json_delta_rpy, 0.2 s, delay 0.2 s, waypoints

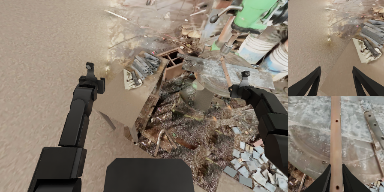R 638 -474 125, 68 -5 -74, -4 -100 2, 20. L 612 270 244, 85 8 -52, 0 -99 -16, 57. Base. Camera 220 23 749, 51 2 -86, 1 -100 -1

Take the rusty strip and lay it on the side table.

{"right": {"position": {"x": -12.4, "y": 3.5, "z": 2.9}, "rotation": {"roll": 0.0, "pitch": -1.1, "yaw": -0.4}, "grip": 0.00}, "left": {"position": {"x": -0.1, "y": -4.1, "z": -0.5}, "rotation": {"roll": 0.5, "pitch": 0.3, "yaw": -2.6}, "grip": 0.60}, "base": {"forward": -0.2, "left": 0.3, "turn_left": 0.0}}
